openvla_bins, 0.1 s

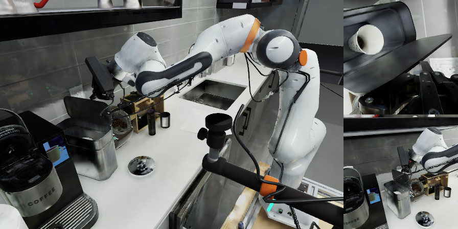R -320 -72 823, -71 51 49, -51 -85 14, 0. Camera 851, 0 -87 -50

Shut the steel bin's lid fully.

126 131 124 128 128 128 0
